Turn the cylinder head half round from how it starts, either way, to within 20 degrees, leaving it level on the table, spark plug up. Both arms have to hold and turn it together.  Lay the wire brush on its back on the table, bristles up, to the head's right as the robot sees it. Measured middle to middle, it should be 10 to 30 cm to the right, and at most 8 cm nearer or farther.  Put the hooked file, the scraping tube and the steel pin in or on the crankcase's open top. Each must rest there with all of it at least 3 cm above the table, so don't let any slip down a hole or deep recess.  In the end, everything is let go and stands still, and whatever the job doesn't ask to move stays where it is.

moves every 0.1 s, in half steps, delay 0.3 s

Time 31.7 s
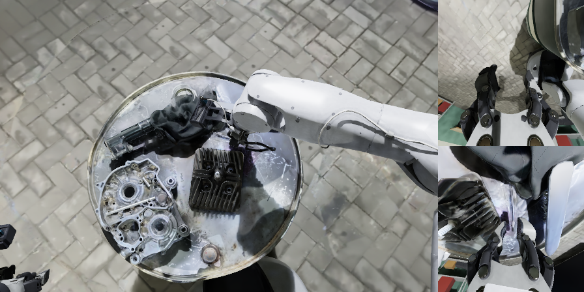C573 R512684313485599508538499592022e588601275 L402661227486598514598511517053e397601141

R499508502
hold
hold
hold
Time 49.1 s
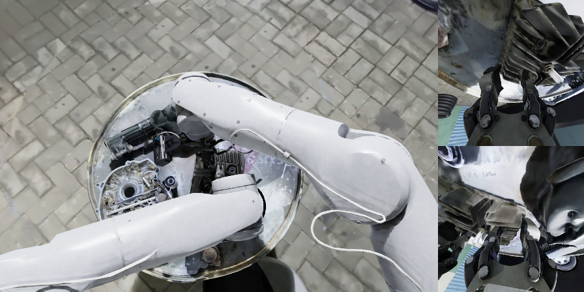C573 R493685300502599488483513598037e552592269 L508685268498599513481486597037e441593232

R530490493500536500490 L489490482503538499490
R530492491499538502490 L486492485503540499490
R528492490499538502490 L485492487503540499490e483464486
R527492494499538502490 L483492494503538499490e486460485
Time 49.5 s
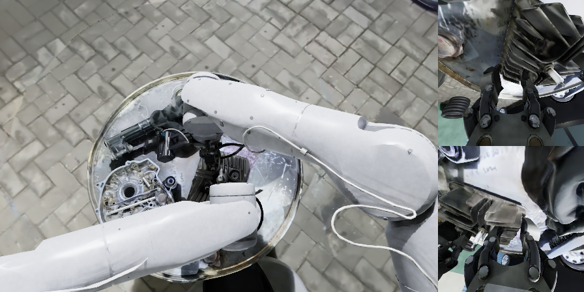C573 R497683299500599488503512599037e557587270 L506683264500599514501486599037e437590230

R522492497499538502490e547494509 L477492501502538501490
R521492499499538502490e547498509 L479494506503538499490
R520494496499538502490 L479494506503538499490
R521494492499538502490 L479494508503538499490e488476486
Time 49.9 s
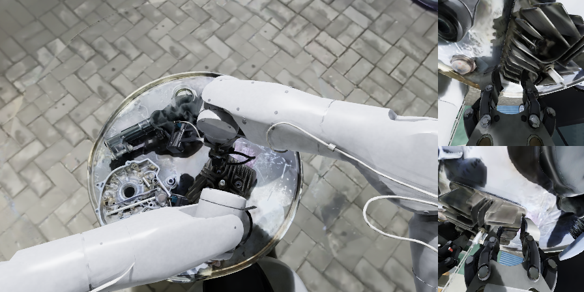C573 R503682298496599489531512594037e566584271 L501682262504599513529486595037e433586227

R521494492499538502490 L480494510501538498490e492472487
R520494492499538502490 L477492513502538501490
R520492492499538502490 L480494517502538501490
R521494488499538502490e546504502 L484494516501538498490e494488492
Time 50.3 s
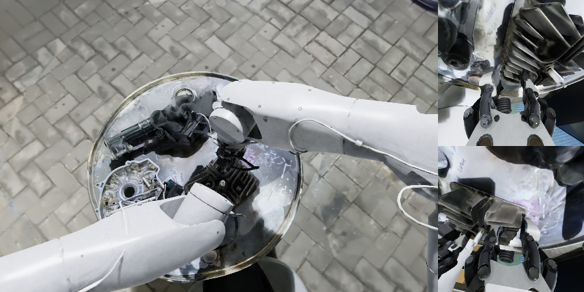C573 R508683296494599490554512583037e573583272 L497683262508599511552486584037e429584224

R519494487499538502490e548508501 L484494516501536498490e502476492
R513494485499538502490 L479492518502538501490
R516494484499540502490 L483494520503538499490
R514494483499538502490 L487494521503536499490e523462499
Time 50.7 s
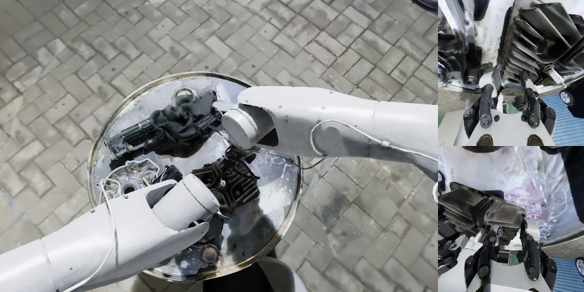C573 R513682294490599493578512562037e582582272 L492682265511599508576486563037e427582223

R514494482499538502490 L488494523503538499490e539448504
R508492482501538503490 L485492527502540501490
R507494479499538502490 L488494523502538501490
R506496477499538504490 L490496524502538501490
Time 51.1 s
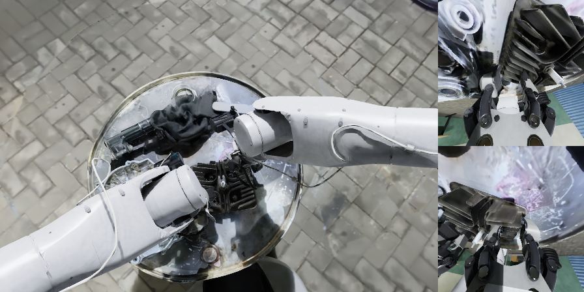C573 R517682290489599496592511537037e590584272 L488682268514599505591485539036e429578222

R506496477499538504490 L492494525502540501490
R504496476499538504490e515490494 L494494525500540500490
R502496475499536502490 L496496526500538500490
R502494480502536501490 L501496528503538499490
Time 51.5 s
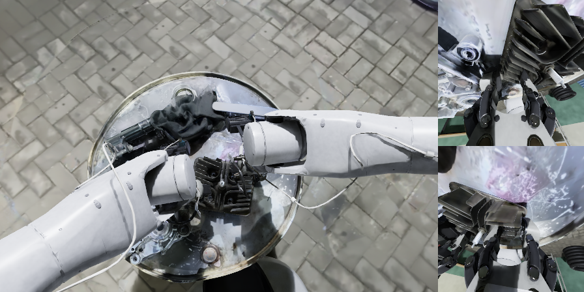C573 R519682286488599500599512509037e597587271 L485682273514599501598486511036e435574224

R501496477499538502490 L502496526503540499490
R498496474499538502490e484458491 L502496526500540500490
R497496476500538500490e470440488 L504498527500538500490
R497492482503536499490 L510498528503538499490
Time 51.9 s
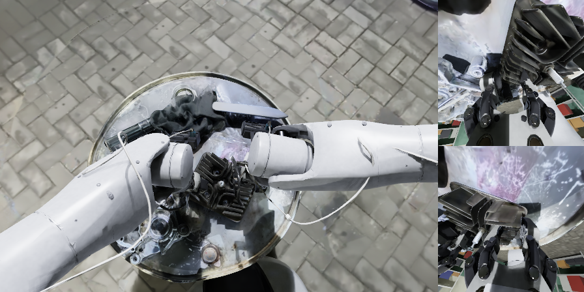C573 R520682281488599503597512480037e598585270 L484682278514599497597486482036e440575226

R494494481502536501490 L508498528503538499490
R490496480502536501490 L508498526500538500490
R490496480502536501490 L510498527500538500490
R487496481500536500490 L513498525501538498490
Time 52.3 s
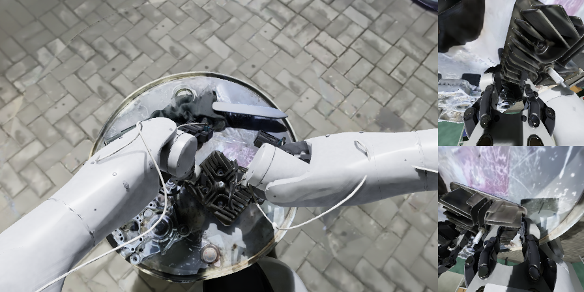C573 R520682275489599506587512453037e594579269 L484682283512599493588486455035e445577229

R485496480500536500490 L513498523501538498490
R483496482502538501490 L515498524502538501490
R483496482502538501490 L517498525502538501490
R480496483500536500490e489528513 L518498523500538500490
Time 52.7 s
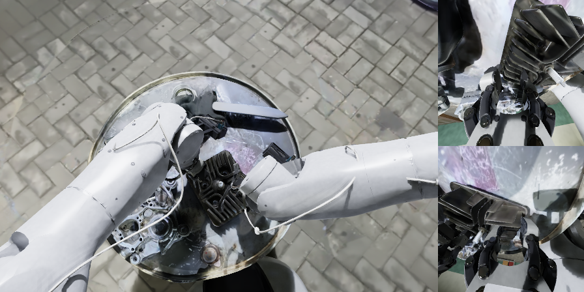C573 R518682271492599509571512430037e590576269 L486682288510599489572485432035e450582232

R478498484499536502490e506568525 L517498520500538500490
R474502483499538504490 L517502518500538500490
R474504483499538504490 L518504516500538500490
R482504490497522503490e503566516 L511504510502522501490
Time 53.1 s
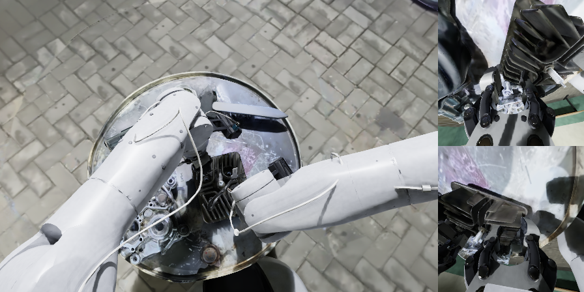C573 R515681267496599513549513414037e586581271 L490681292507599487550485414035e457587234

R484506492497518503490e499552510 L508504507502518501490e505520504
R481506494499522504490 L510504509500520500490e507526504
R483506494499520502490 L512504508500518500490
R486506498499516502490e490536505 L510504508501516498490
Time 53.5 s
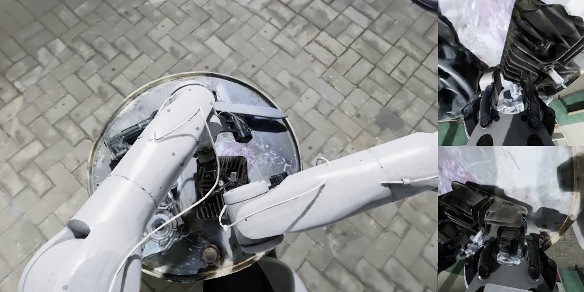C573 R513682265498599513532513406037e587592274 L492682294504599486533485407035e461591236

R488506498499512502490e496542505 L506504506501512498490
R488510498499510502490 L504508506502508501490
R490512499499508502490 L504510506502508501490
R491508501 L503504505
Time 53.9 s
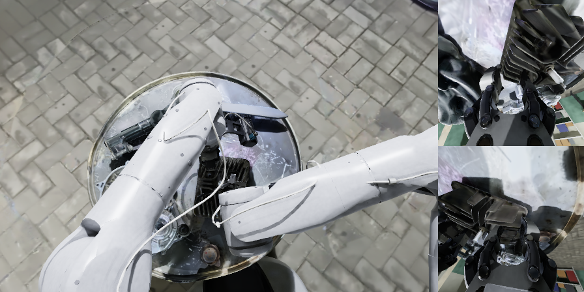C573 R511683264499599514519513403037e585598275 L494684295503599485520485403035e464595236

R493504502e500516500
R494504500e500514500
R494504500
R496504501
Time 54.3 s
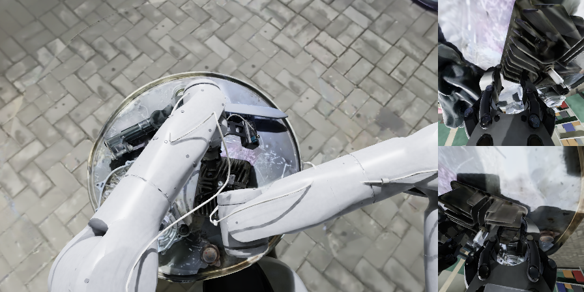C573 R510684264500599514515514402037e584602275 L495685296502599485516485402035e465596236

R496504501
R496504501
R496504501
R496504501499500502518 L499500502500498500516
R496502501499500502518 L499500502500498500516
R497502501500500500516 L500500500500500500514
R499502502
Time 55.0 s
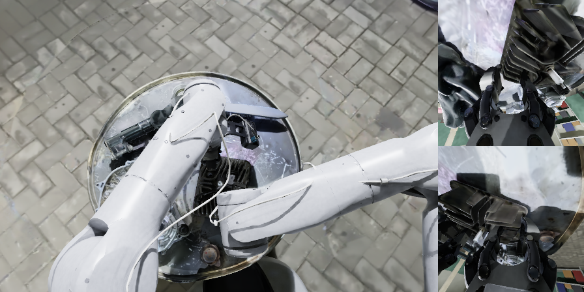C573 R509684264499599514515514402038e584603275 L495685296502599485516485402036e465597236

hold
hold
hold
R500470500501500503500 L500472500503500499500
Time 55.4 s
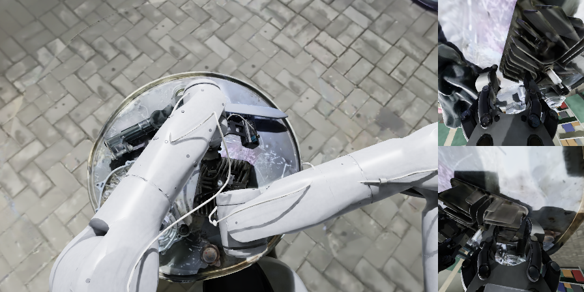C573 R509684264499599514515514402053e584602275 L495685296502599486516485402050e465596236

R498440499 L500442500
R503428505504498506500 L495428503507498498500
R508434507506494506500e533486496 L489434503509496499500
R520452509507480504500e542492493 L480452498507484498500e451462488
R524466510508466502500 L480466496506470496500e447474487
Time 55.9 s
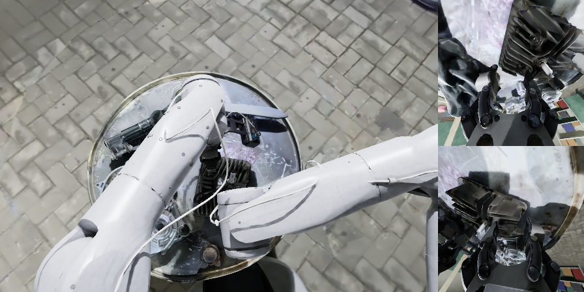C573 R509676263497599514515514402053e587600275 L495677296503599488517487402050e461590235

R532476511508464501500 L475478492504464495500
R536478512508466501500 L470478490504464495500
R538480512508466501500 L467480491504466495500
R538480512508466502500 L466480493506466496500
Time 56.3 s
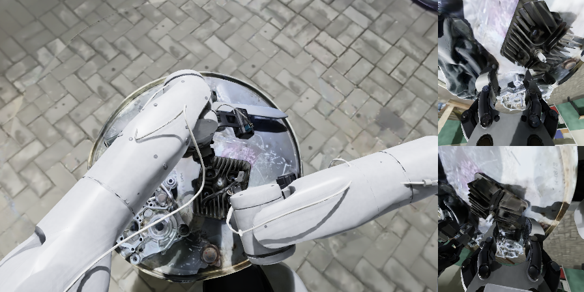C573 R513669265493598517532518407053e594598274 L491670295505600492532491406050e453583233

R535482514508466502500e559472473 L469482492506466496500
R535482516508466501500e556470470 L468480489504464495500
R533482521509464499500 L472480491503464497500
R529484522508464501500 L477480493505464497500
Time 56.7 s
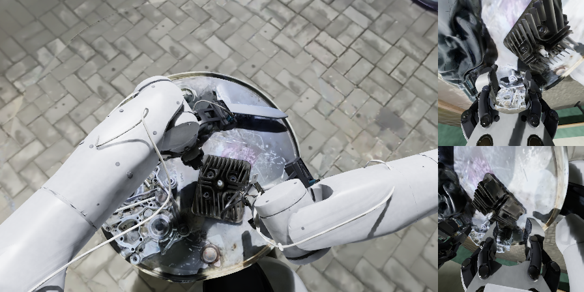C573 R520666266488597519556523420053e605596270 L484666293510600498555493417050e444577229

R525488525508466501500 L486482491504466493500
R525490527510466501500 L488484492503470491500
R519490532510466501507e538504475 L492488493500476481507
R517494533511468499507e530504478 L497490495499480472507
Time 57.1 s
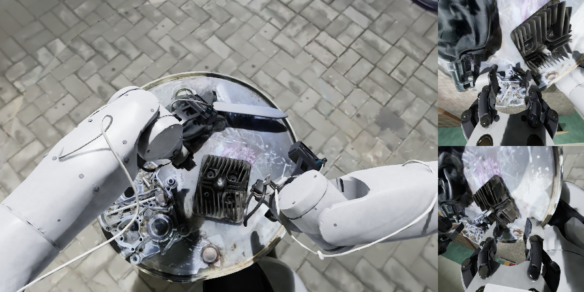C573 R527663271482596521578527443053e617594264 L479662291513599505577493436050e436572224

R513494544513468498500 L499492497498480468500
R508498545511468499500 L501492496499482466500
R512496552514468496500 L502492494499482466500
R511494556516466497500 L502494494497480465500
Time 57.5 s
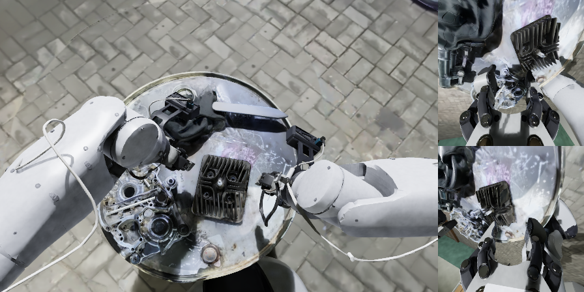C573 R529662277476594522590531468060e623593259 L478660290529595508584479449057e428573219

R508496553516466497500 L502494494496482467500
R507500549513466498500e499476491 L501494496498482468500
R506500546511466499500e492464491 L503492497498482468500
R510498552514468496500 L504494495498482468500
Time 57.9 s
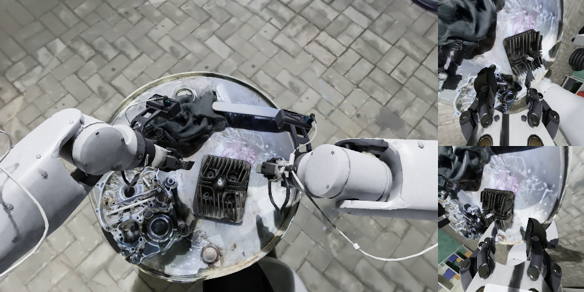C573 R531662287471593525595531496060e624584256 L478658289550586511582458461057e418578214

R507496551514468496500 L506492496498482468500
R505498548512466496500 L506492496496482467500
R507500551513466498500 L506492496498482468500
R507500551513466498500 L506494496498482468500
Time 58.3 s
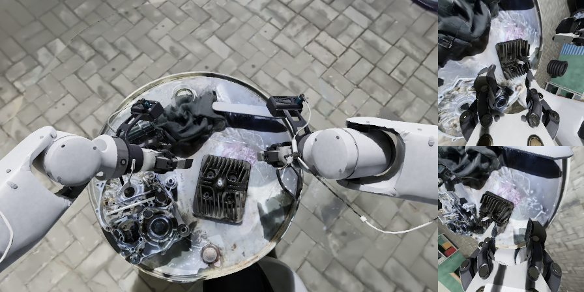C573 R531662295466591524594530519060e623580255 L479657289564574517576442470057e412582209

R507500549511466497500 L506494494496482467500
R504498552514466496500 L506494496496482467500
R507502551514466496500 L506494496498482468500
R505504548511466497500 L506494496498482468500e489512484
